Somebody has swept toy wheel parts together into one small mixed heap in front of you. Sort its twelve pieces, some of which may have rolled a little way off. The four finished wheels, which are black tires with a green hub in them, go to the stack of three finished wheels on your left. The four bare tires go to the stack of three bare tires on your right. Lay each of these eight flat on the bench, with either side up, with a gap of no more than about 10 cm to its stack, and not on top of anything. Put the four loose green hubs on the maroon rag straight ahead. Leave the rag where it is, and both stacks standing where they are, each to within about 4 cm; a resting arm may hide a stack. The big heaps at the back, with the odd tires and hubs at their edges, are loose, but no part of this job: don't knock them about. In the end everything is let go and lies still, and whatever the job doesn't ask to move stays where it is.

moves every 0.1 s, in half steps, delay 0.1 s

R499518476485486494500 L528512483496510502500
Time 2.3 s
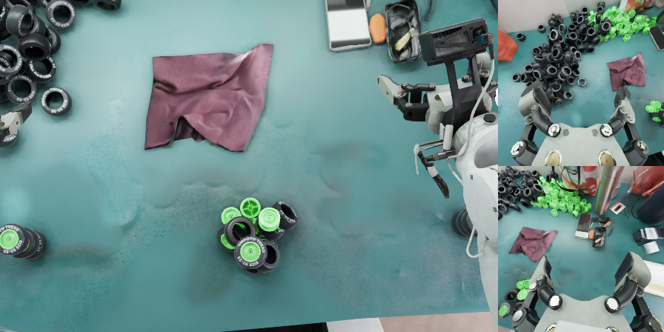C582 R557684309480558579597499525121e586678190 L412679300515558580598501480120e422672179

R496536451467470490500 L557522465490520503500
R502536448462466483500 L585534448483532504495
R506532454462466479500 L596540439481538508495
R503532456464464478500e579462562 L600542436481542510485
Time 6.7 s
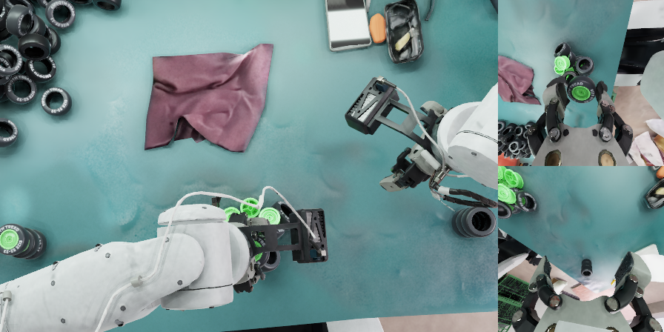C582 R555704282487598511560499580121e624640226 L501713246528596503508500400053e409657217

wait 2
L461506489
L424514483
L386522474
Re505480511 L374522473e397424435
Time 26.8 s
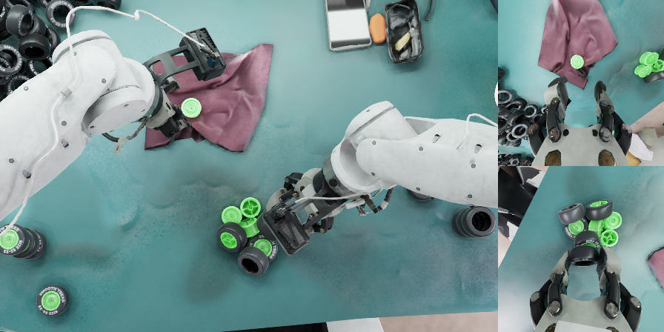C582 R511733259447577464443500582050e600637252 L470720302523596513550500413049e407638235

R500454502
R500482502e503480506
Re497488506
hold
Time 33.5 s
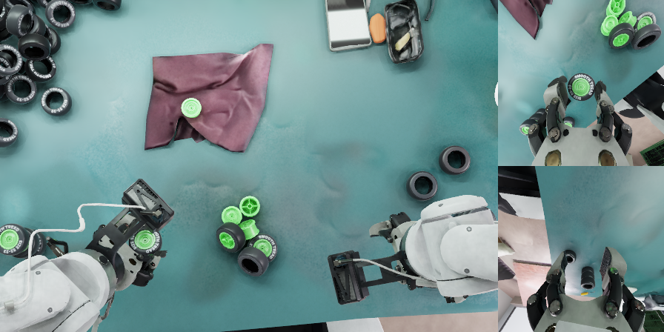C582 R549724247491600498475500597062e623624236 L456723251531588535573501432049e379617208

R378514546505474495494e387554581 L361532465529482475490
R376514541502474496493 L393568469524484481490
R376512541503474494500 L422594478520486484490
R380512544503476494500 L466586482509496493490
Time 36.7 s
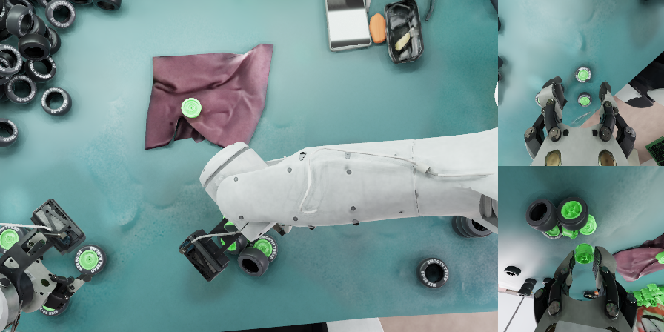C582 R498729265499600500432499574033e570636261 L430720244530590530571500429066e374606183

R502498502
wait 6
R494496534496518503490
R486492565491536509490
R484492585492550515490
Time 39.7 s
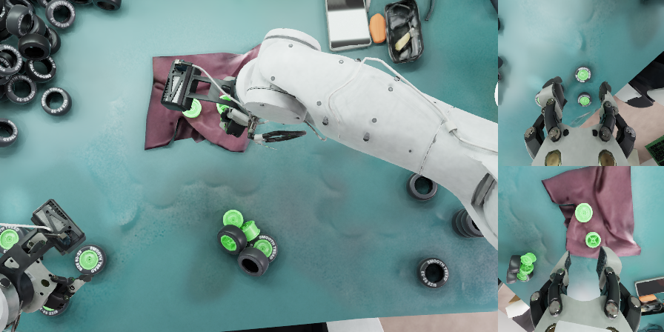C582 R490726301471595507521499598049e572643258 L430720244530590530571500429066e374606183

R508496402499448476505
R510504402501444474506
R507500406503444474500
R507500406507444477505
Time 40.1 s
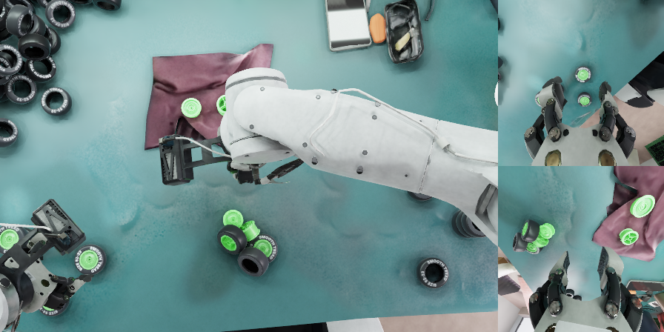C582 R493725282488599498483500599055e572642258 L431720244530590530571500429066e374606183

R507502408509444477500
R510504404511444477500
R508502404513444477500e458470513
R508502400515442480500e450466514
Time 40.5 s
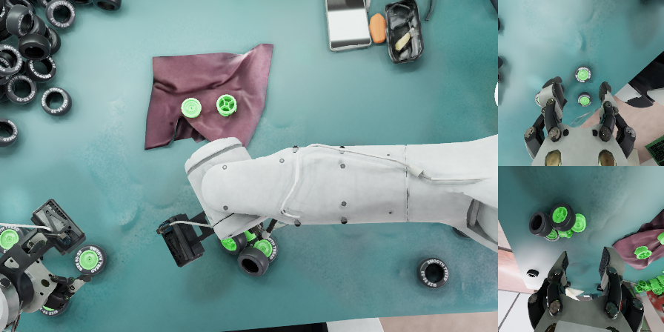C582 R495725264505600504448499585059e567641259 L431720244530590530571500429066e374606183

R512500403519442480500
R512504401516448484500
R508504400514454488500e434486496
R505504438509472493500e454484498
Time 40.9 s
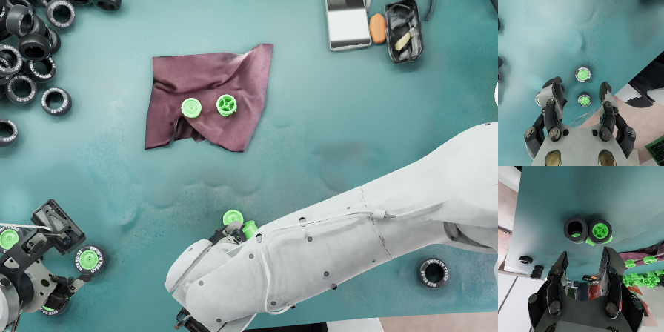C582 R497725245513597519421499561059e557637260 L431720244530590530571500429066e374606183

R502500480504488497500
hold
hold
hold
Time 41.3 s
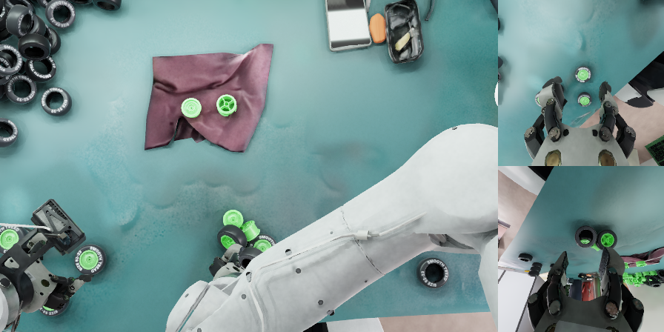C582 R498725240514596522416500554059e552636260 L431720244530590530571500429066e374606183

R501524506
R503546512
R507556511e484496498
R509554509e478490499
R506540513
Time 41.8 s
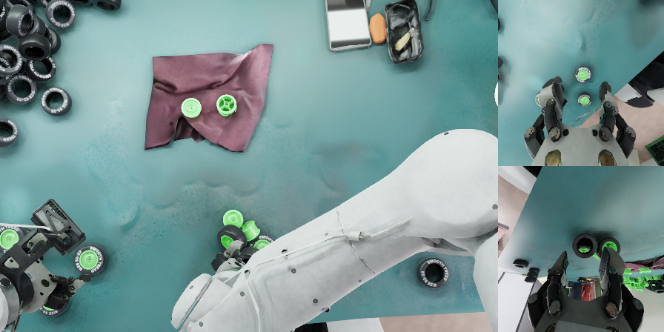C582 R498734241513597522416499554059e551637259 L431720244530590530571500429066e374606183

R507532511
R500500500
R500500500500500500500
R500498502
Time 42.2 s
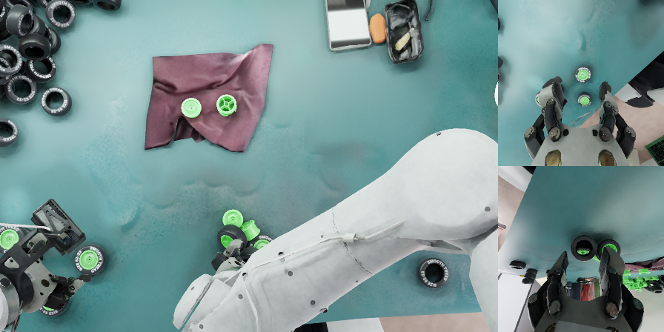C582 R498735242513596523415498553059e550635259 L431720244530590530571500429066e374606183

R500494498
R499476492498500500489
R499462490498500500489
R495452487500500500506e482450512
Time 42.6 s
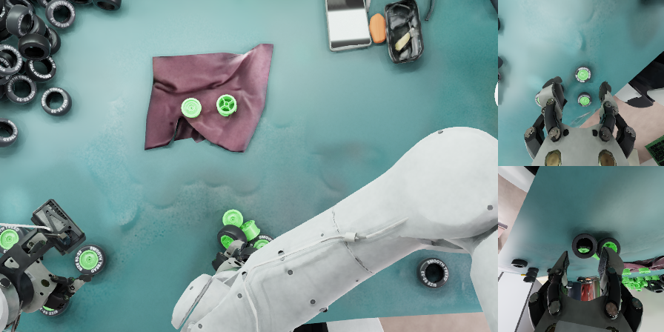C582 R498732241513597522415499553053e549634260 L431720244530590530571500429066e374606183

R495452487500500500511e476440513
R495468495500498500508
R498490502
R498500500
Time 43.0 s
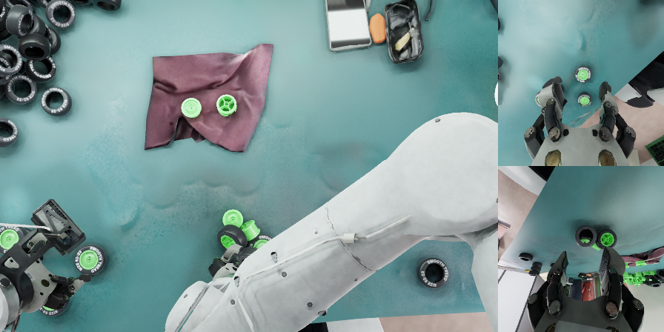C582 R498725239514597522416500554061e547627261 L431720244530590530571500429066e374606183

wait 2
R502522504
R503546510
R509558511
R509556509e489516491
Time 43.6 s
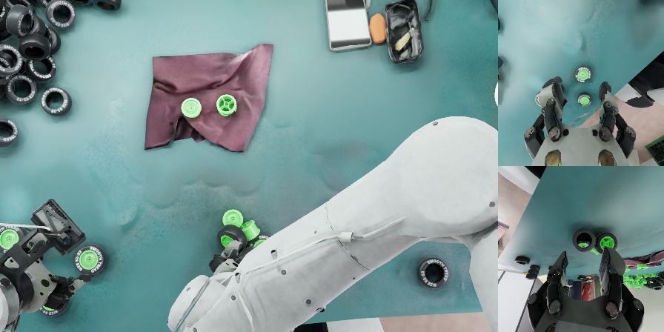C582 R498730241513597522416499554061e547629261 L431720244530590530571500429066e374606183

R507542505e489510493
R505530507
R503522504502500500475
R500500500
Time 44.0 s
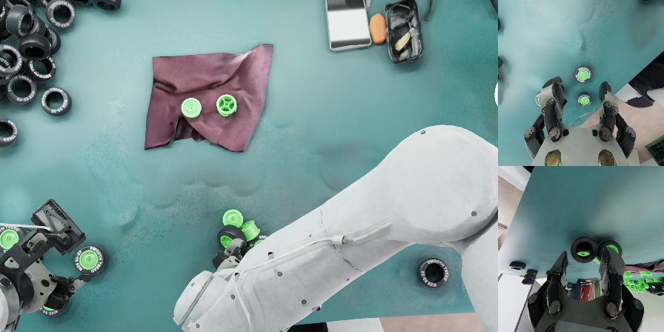C582 R498736242513597522415499553056e545631260 L431720244530590530571500429066e374606183

R500500500500500500508
R498500502500500500518
R500500502500500500514
R498480496500500500491
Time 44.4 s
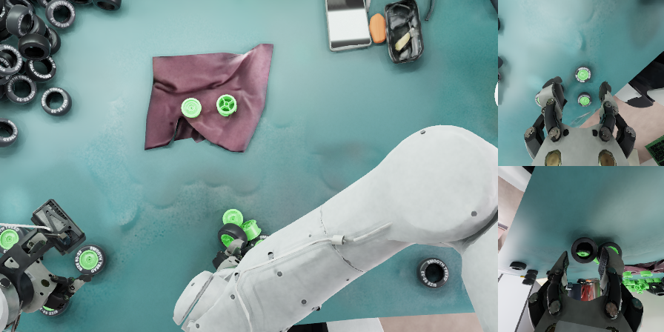C582 R498736242513597522416500554058e545630260 L431720244530590530571500429066e374606183

R497458492500500500489
R495446489502500500505
R497446492502500500511
R497468494500500502508
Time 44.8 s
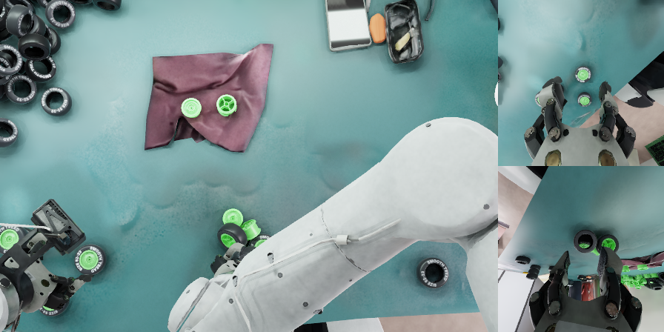C582 R498728240514596522416500554056e545627261 L431720244530590530571500429066e374606183

R498490500e494480503
Re492486501
hold
hold
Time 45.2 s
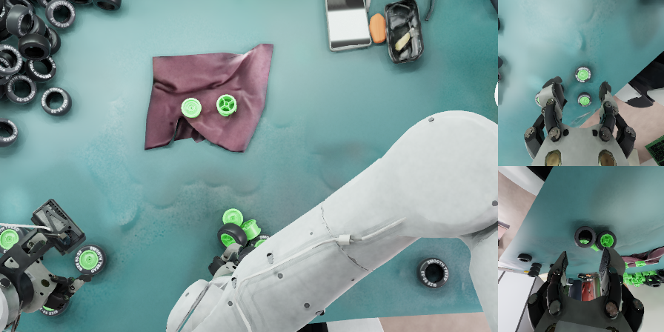C582 R498725240513597522416499554060e546624262 L431720244530590530571500429066e374606183

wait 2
R504512502498508516505
R509524505496518534505
R519530508495524540506
R518528504495526540500
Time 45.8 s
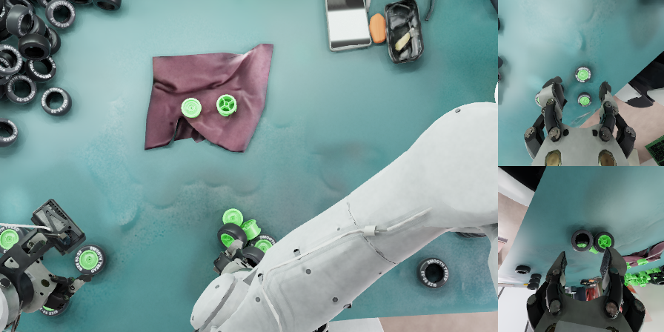C582 R498728241499598521422486560065e553625263 L431720244530590530571500429066e374606183

R512536503498520530500
R509544505499516522500
R503542504499508510500
R503536508
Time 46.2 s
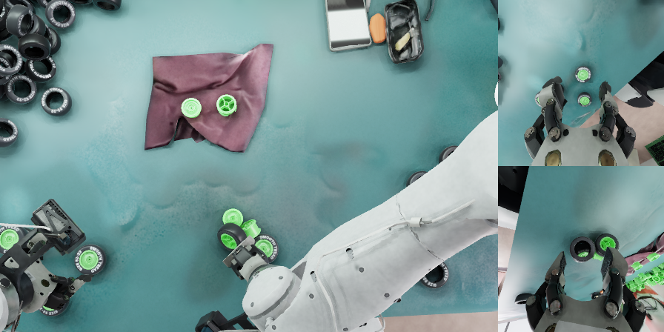C582 R499735242481596521434472570068e564630264 L431720244530590530571500429066e374606183

R497520506500500500467
R500500500
R500500500500500500510
R504494502500502500525
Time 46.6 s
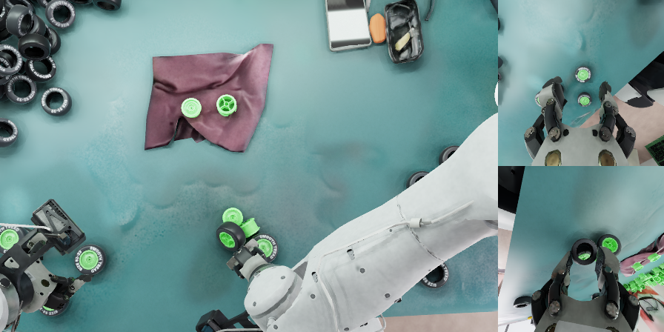C582 R498736242480596522435470570046e564630263 L431720244530590530571500429066e374606183

R504492500500500500519
R502478496500492486479
R500470496499484472476
R490464497500478468500
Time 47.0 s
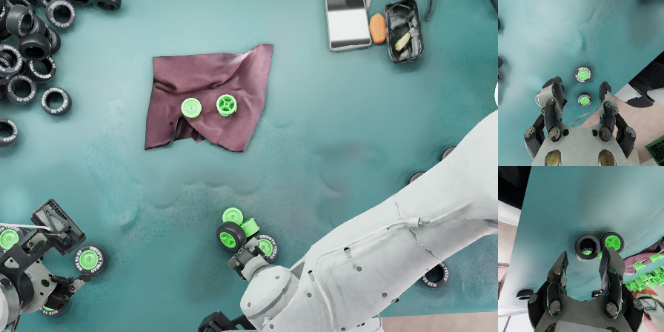C582 R500733241487597520430476568053e562629263 L431720244530590530571500429066e374606183

R490466499502480466513
R490464499504482466524
R488462497506480466519
R492476499504488480508
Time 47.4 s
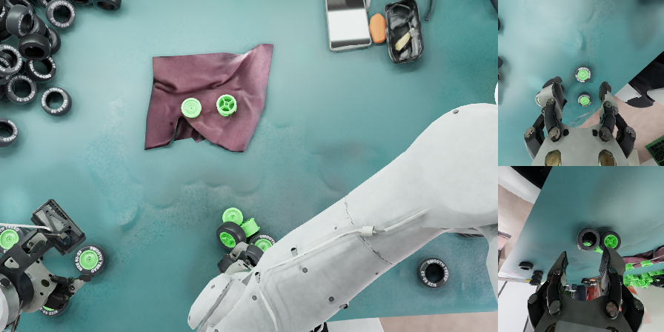C582 R499726240509597521418496557064e550624263 L431720244530590530571500429066e374606183

R492492501
R500498504
R500498504
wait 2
R530492520496516503500
R562486538491532507500
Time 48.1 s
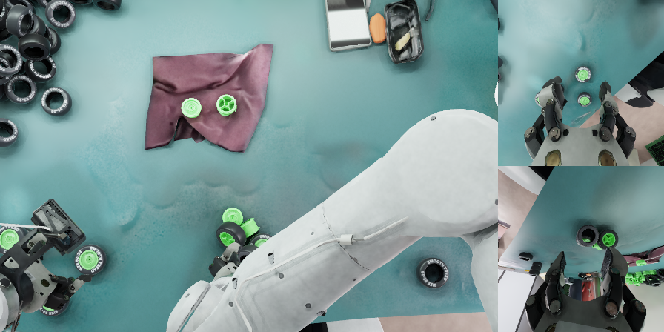C582 R499724240514597521417500555068e548622262 L431720244530590530571500429066e374606183

R588480555489546511500
R594478556486552512500e637456517
R594478558488556515500e643458501
R590478557490556517500
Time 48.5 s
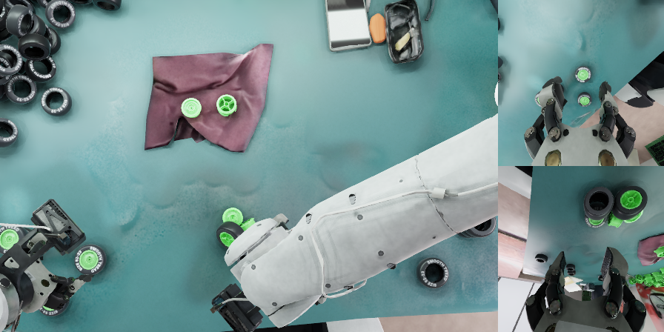C582 R515721249511599509438500578068e570617265 L431720244530590530571500429066e374606183

R588480553492556517500
R587480551494556517500
R587480549496556520500
R587480551496556520500e630498425
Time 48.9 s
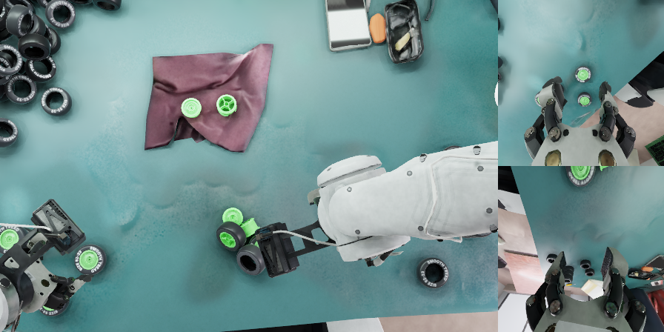C582 R532717260500600501472499596068e597612259 L431720244530590530571500429066e374606183

R587480551498556518500e619504414
R585480551500556520500
R588480553502556520500
R595478560504556521500
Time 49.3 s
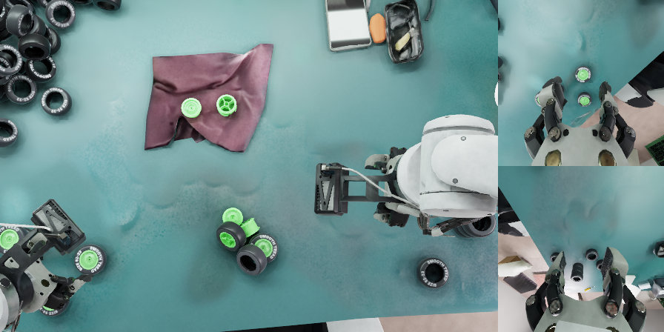C582 R549713270486599502511499599068e620611243 L431720244530590530571500429066e374606183

R592478557506550517500
R584480553506544513500
R547488530503524508500
R519494512502508502500e511508479
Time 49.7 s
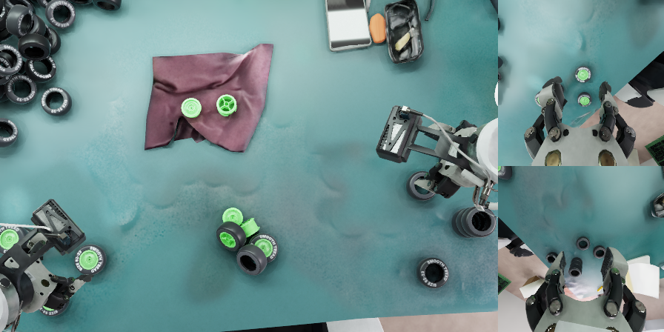C582 R566709279478597511541499591068e631611228 L431720244530590530571500429066e374606183

hold
hold
R500502496
hold
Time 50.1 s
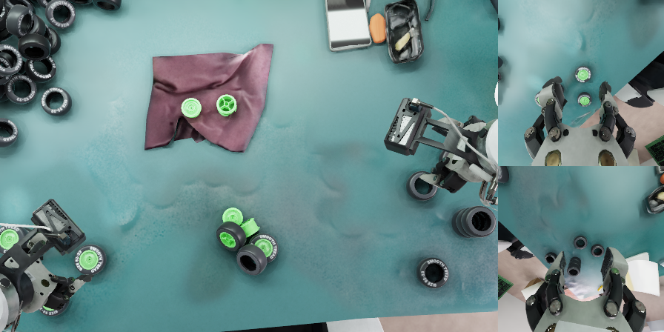C582 R567709280478597512543499590068e632612226 L431720244530590530571500429066e374606184

hold
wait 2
L535506506496500500500
L571510511490498499500
L613510514487498494500
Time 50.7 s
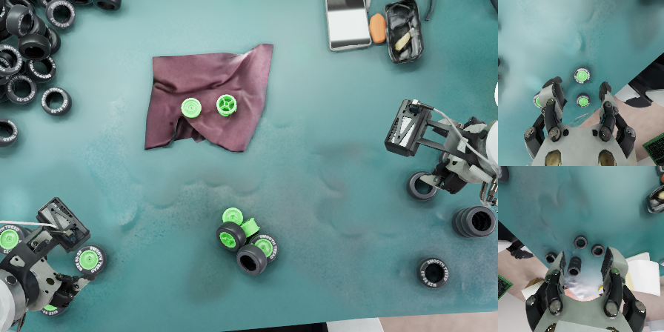C582 R567709280478597512543499590068e632612226 L434721244529591528572499430066e374608188

L627510519485496494500
L637510521483496492500
L635512520483494492500
L631514520483494492500e556578585
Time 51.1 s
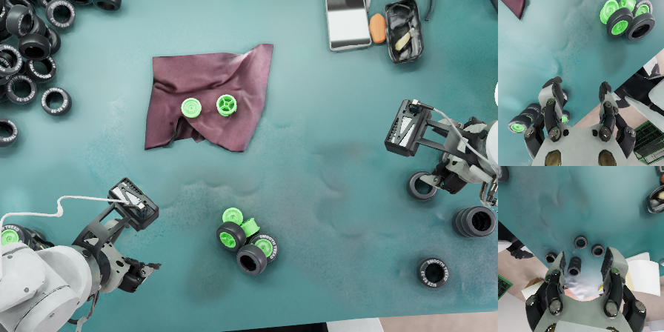C582 R567709280478597512543499590068e632612226 L459723248532593518575487435066e380619207

L631514520483494492500e564582572
L617512518485492490500
L601510516489494493500
L553508510494498497500
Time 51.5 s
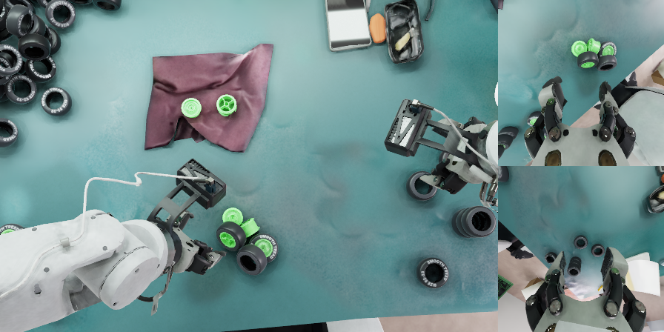C582 R567709280478597512543499590068e632612226 L483726251536593509577476441066e391632221

L520502504
hold
hold
hold
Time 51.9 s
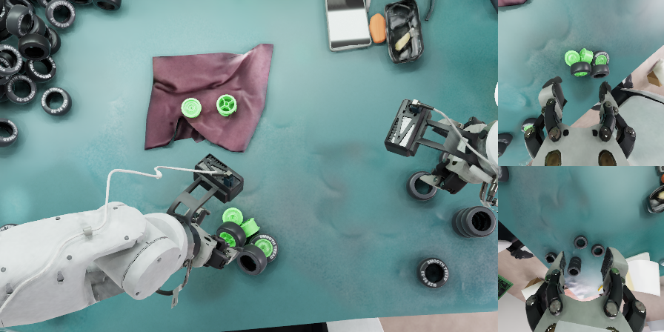C582 R567709280478597512543499590068e632612226 L487726252537593508577474441066e395635225

L512522503
L523544507
L528554505
L524556503
L516544502
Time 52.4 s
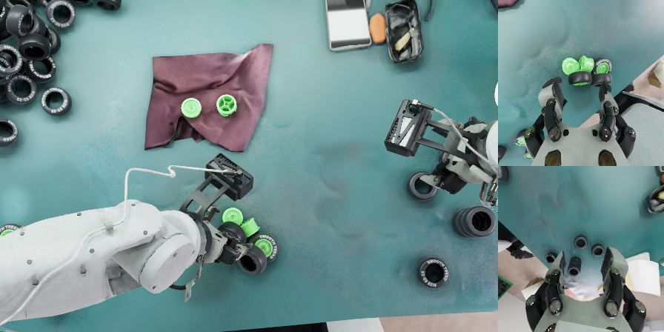C582 R567709280478597512543499590068e632612226 L491734253537592508577474441066e399639227

L512534499
L506522497500500500469
L499518488496500502469
L492512487496500503479
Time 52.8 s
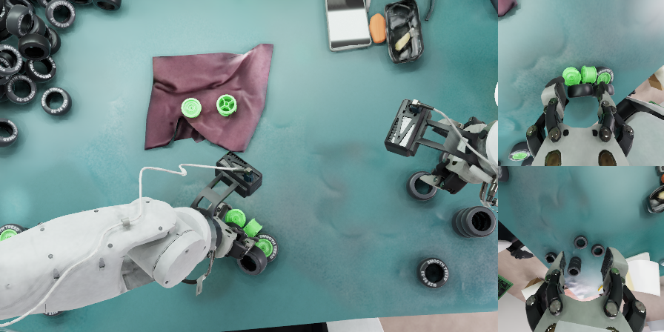C582 R567709280478597512543499590068e632612226 L494738255538592509576474441053e403642228

L493508489498500502486
L495480489498500502487
L495452487498500502487
L500430498e477480493
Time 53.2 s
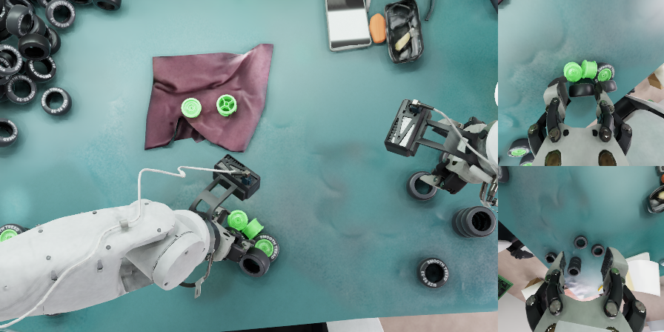C582 R567709280478597512543499590068e632612226 L493737253537593507577474442049e402642227

L502424504e479480493
L503452506
L503482504
hold
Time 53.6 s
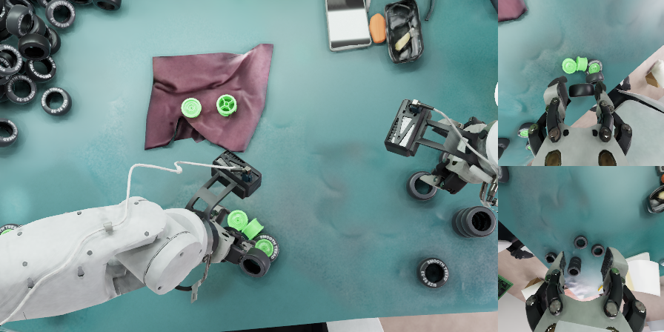C582 R567709280478597512543499590068e632612226 L493726253538592508576474441049e398638227

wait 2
L463498510497502506490
L425500519495506511490
R468508482498484496500 L389502533492510517490
R438516462495468489500 L373502537489512521490
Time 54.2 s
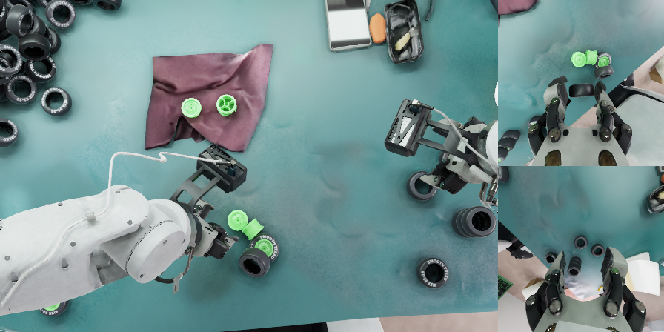C582 R566709280478597511542499591068e631612227 L484726255533594503575476439049e395635226

R412522445494454485500 L366502542491512525490
R407524440494448483500 L366502540493514527490e481478490
R407524440496444481500 L366502538493516527490e485486490
R410522443498444480500e415526584 L368502538493514525490
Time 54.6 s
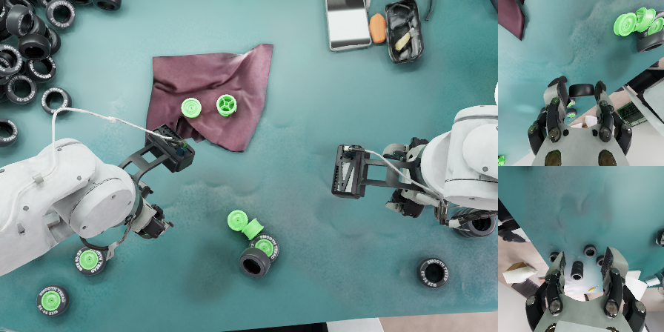C582 R550713270487599503511499599068e621613241 L458726261516599493572484432049e391628225

R414522443500444480500e408532576 L368502540493516527490
R410522445502444482500 L366502540495518528490
R414522447504444482500 L368508538495518528490
R416520447504444482500 L367512534495516526490
